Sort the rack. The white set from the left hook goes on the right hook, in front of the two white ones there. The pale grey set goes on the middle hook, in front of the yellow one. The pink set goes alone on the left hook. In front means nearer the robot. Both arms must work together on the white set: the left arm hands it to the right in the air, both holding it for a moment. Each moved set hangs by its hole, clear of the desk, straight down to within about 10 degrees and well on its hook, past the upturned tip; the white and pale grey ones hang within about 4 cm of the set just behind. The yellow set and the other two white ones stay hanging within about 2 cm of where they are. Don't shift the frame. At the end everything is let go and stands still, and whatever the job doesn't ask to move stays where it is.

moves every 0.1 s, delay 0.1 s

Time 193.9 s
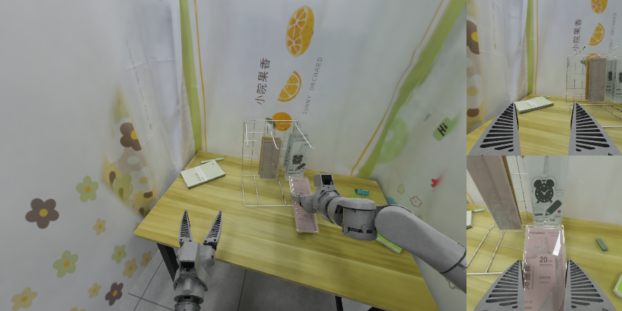C535 R569641382500558581600501499084e608590241 L473627357504500600600499496105e427597206 E500536

R470485481513500500500e484512464 L491480534501505501500
R474487486511500501500 L494484529501504500500
R473487489511500501500 L496484531500504500500
R472483491513500500500 L497484534500505500500
R474485492511500501500e476512479 L497485531501505500500
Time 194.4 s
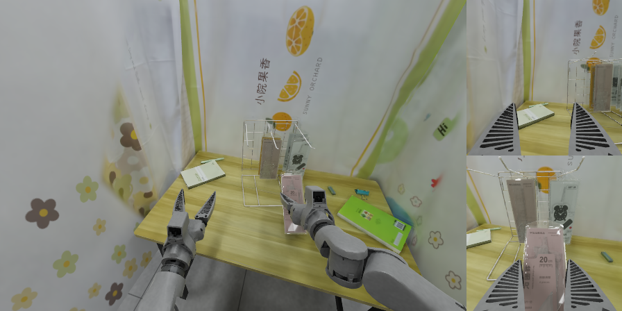C535 R556633375501539592600500499084e602594226 L470619373513501599599499488105e421598214 E500536

R474485494512501501500e471514479 L498488524501503500500
R469486493513501501500 L498491520500503500500e499504513
R473489495510500501500 L498494515
R476486499511501500500 L499496508
R471482501515501499500e462514492 L501498503
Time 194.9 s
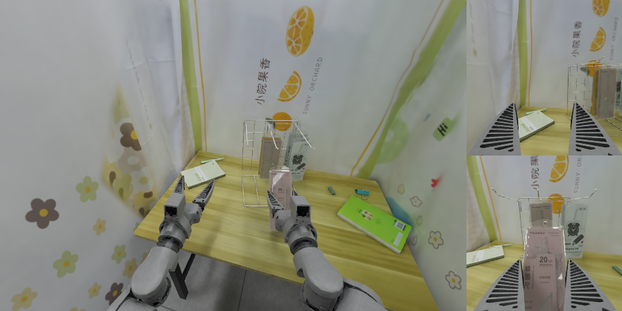C535 R543625373502519598600499499084e590599220 L469616381517500599599499483105e419599220 E500536

R475486503512501500500e463512492
R472491503511501501500
R467488505514501499500
R475488507512501500500
R476487511512501500500e459509511
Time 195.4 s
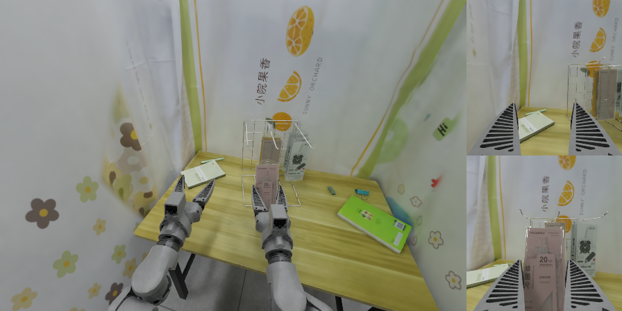C535 R529619374503497600600499497084e574604221 L470615381517500599599499483105e419599220 E500536

R473486512514502499500e452508515
R474491509511501500500
R479491512508501500500
R483491514507501500500e471501517
R484491513506500500500e470500515
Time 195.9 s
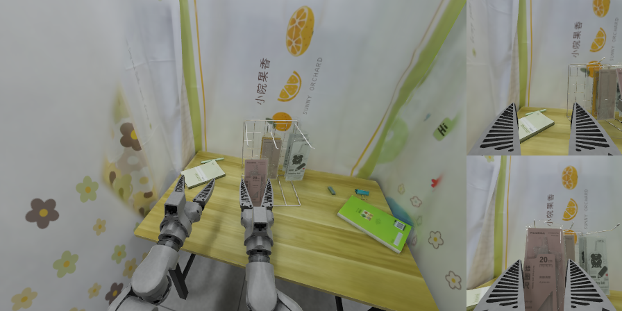C535 R520615379506479598600497493084e559607228 L470615381517500599599499483105e419599220 E500536

R486494510504500500500
R490495506
R494495507
R494496508502499500500e485498504
R494497508e483498504
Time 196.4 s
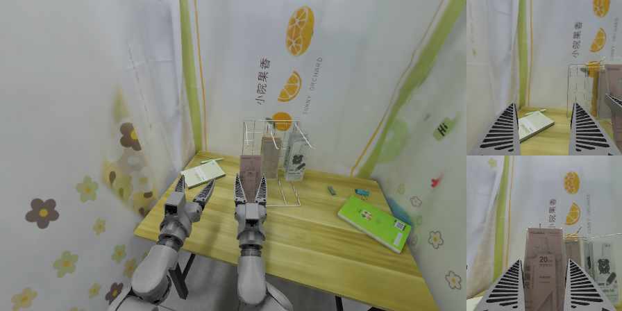C535 R517613383506475597600498493084e552607233 L470615381517500599599499483105e419599220 E500536

R493499505
R493500504
R495499506
R495497507
R496497505e490498503
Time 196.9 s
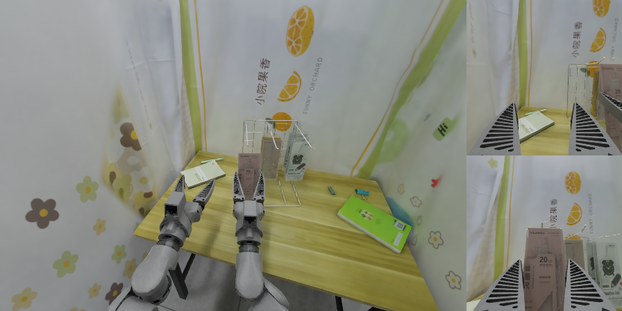C535 R515613385506475597600498493084e547606234 L470615381517500599599499483105e419599220 E500536

R497498503e491498501
R496500500
R496501500
R497500500
R497500500
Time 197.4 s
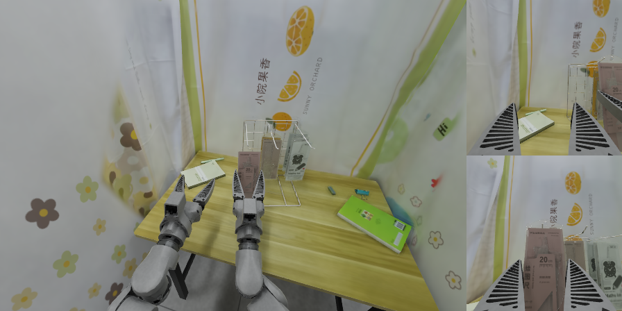C535 R515613386506475597600498493084e546606235 L470615381517500599599499483105e419599220 E500536

R498499500
hold
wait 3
R500499505
R499497509
R499498508
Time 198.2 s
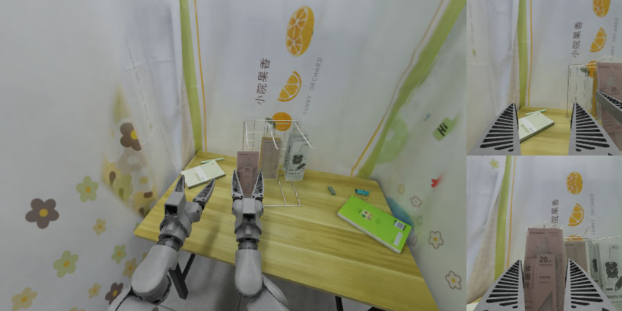C535 R514612387505475597600498494084e545606235 L470615381517500599599499483105e419599220 E500536

R500500508
R501501509
R502500508
R502500507
R501502507e493498506
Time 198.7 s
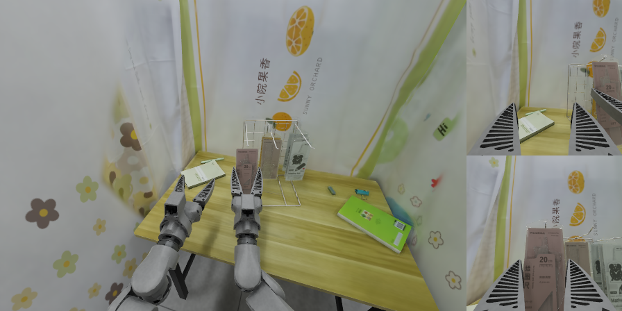C535 R514612390505475597600498494084e544605238 L470615381517500599599499483105e419599220 E500536

R501501507e492498506
R499501506
R500501506
R501501505
R501500504
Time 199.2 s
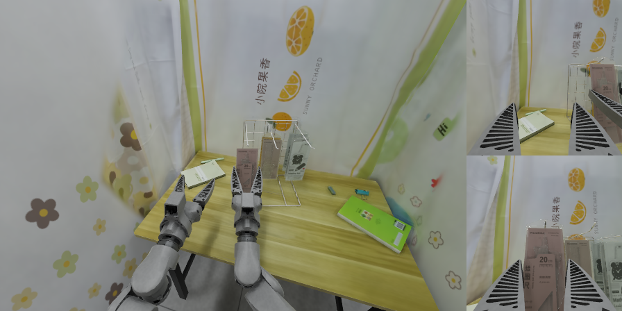C535 R514613392505475597600498494084e543605240 L470615381517500599599499483105e419599220 E500536

R501499503
R501499502
hold
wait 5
R500502504501500500500
R501504507
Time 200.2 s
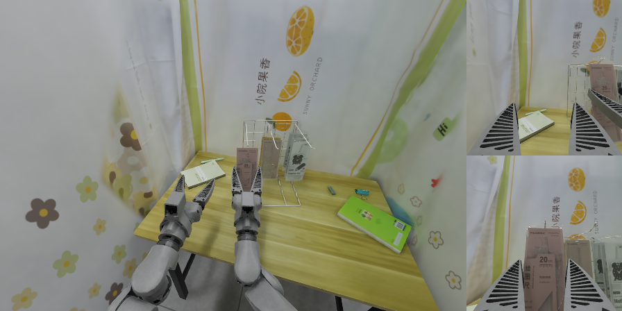C535 R514613393505475597600498494084e542605242 L470615381517500599599499483105e419599220 E500536

R501503509501501500500
R501503510502501500500
R500501510
R499499510
R499499511502500500500
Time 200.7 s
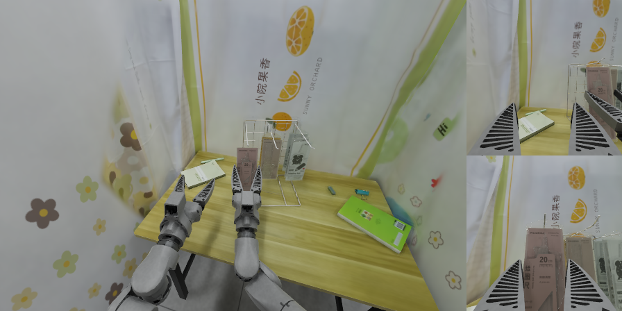C535 R515615398505473596600498494084e540603250 L470615381517500599599499483105e419599220 E500536

R500500513
R500498515
R500498514501500500500
R500499509
R500499508
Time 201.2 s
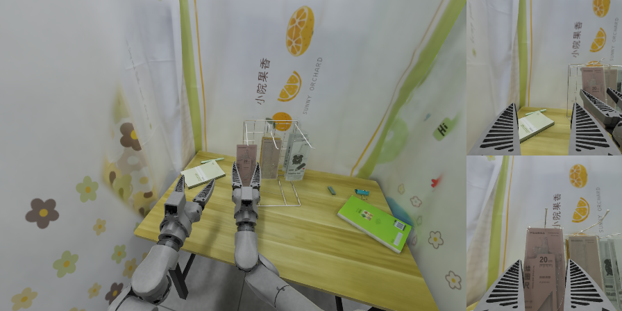C535 R515615404505471596600498494084e538601258 L470615381517500599599499483105e419599220 E500536

R500500508501500500500
R500499508e492491518
R499498506
R497499505501500500500
R498499506e493488522
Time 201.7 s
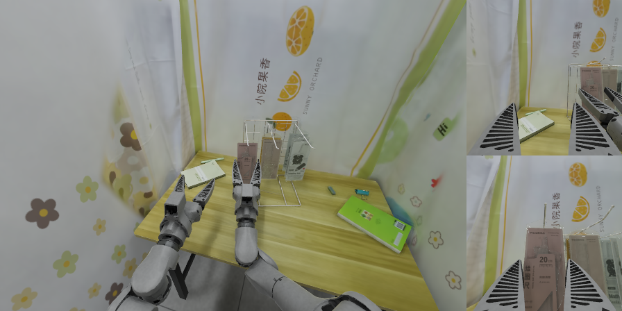C535 R516616407506470595600498493084e535598265 L470615381517500599599499483105e419599220 E500536

R498498507
R496499504501499500500e494488521
R498498502e497492515
R498497500
R499499500
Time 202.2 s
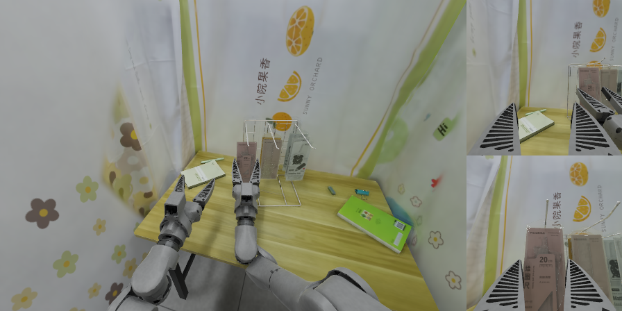C535 R515615409505469595600499494083e532593271 L470615381517500599599499483105e419599220 E500536

hold
hold
R498498500
hold
hold
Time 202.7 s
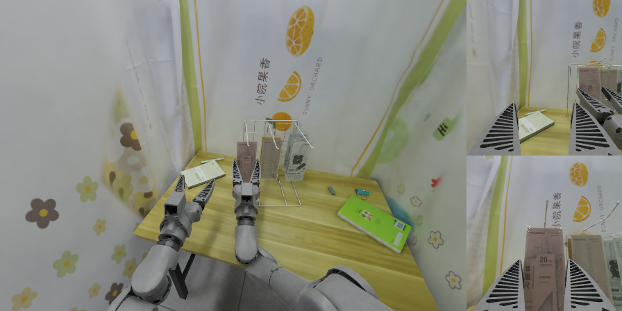C535 R515615409505469595600498494083e532593272 L470615381517500599599499483105e419599220 E500536

hold
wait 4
R500502500500500500522
R500502500500500500522
R500501498501500500515
R500500497
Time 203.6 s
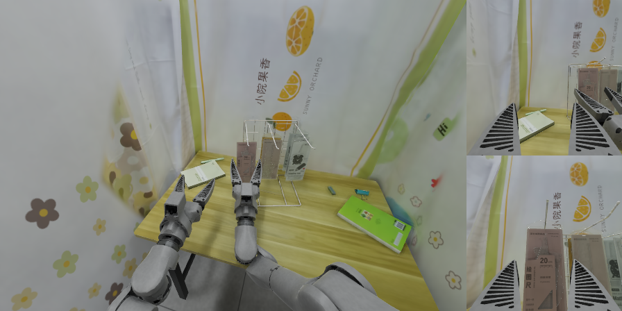C535 R515616408505469595600498494103e533594270 L470615381517500599599499483105e419599220 E500536

R500500486
R500500476
R505507466496501499500e523536424
R509510459494501499500e522529420
R508511462494500500500e516517438
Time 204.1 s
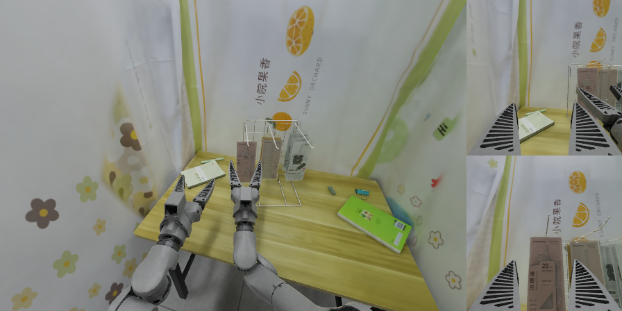C535 R515612398506469595600498493104e536600255 L470615381517500599599499483105e419599220 E500536

R507511468494500500500
R506509474494500500500
R506508477494500500500
R506508482494500500500
R506507486495501500500
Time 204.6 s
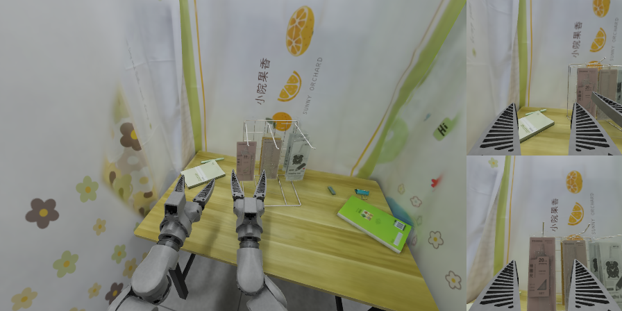C535 R516613386505476597600498494104e541604234 L470615381517500599599499483105e419599220 E500536

R505507491497501499500
R503507493
R503505493498500499500
R503504492497500500500
R502505492497500500500
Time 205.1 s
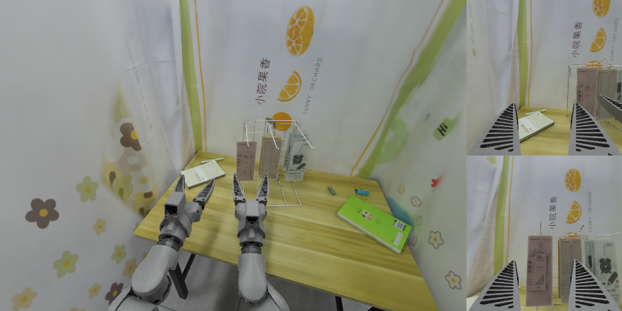C535 R517613383506479598600498494104e541604227 L470615381517500599599499483105e419599220 E500536

R503506493
R503506493497500500500
R502505495
R502505497
R501506499
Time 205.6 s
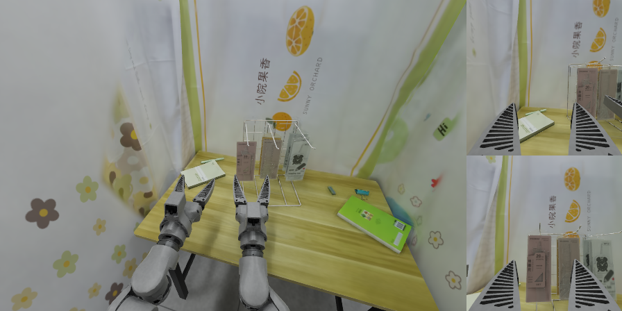C535 R518614380506481598600498493104e542603223 L470615381517500599599499483105e419599220 E500536

R501506499
R501505499
R501505499
R501504500
R501503500
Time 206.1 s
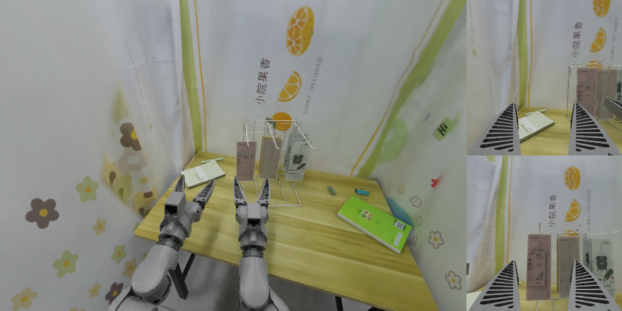C535 R518614380506482598600498494104e542603223 L470615381517500599599499483105e419599220 E500536

R501502500
hold
hold
hold
hold
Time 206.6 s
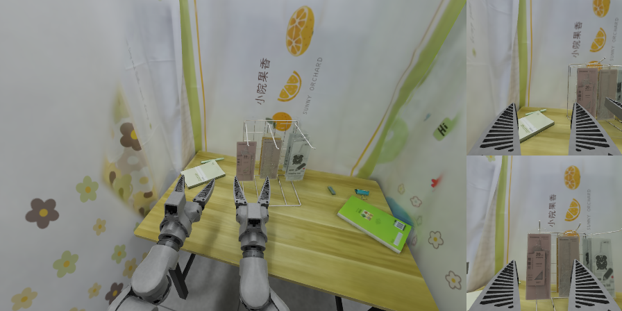C535 R518615380506482598600498494104e542603223 L470615381517500599599499483105e419599220 E500536

hold
hold
hold
hold
hold
